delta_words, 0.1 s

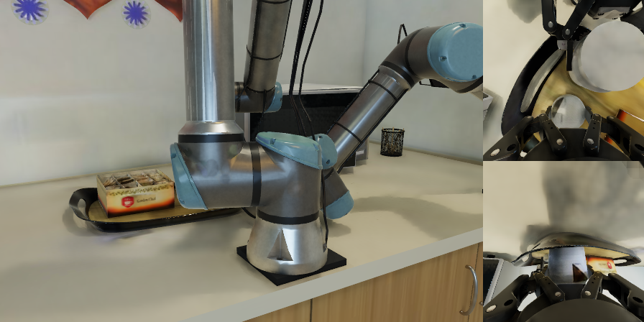R -54 313 1033, -73 42 54, -60 -1 -80, 81. L -100 353 1118, 0 100 0, -60 0 -80, 73. Camera 372, 0 23 97, 100 0 0

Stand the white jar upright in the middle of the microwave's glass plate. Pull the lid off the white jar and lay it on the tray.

R down 3 away 1 tipaway 0 close 40 L down 2 near 1 tipaway 0 close 34
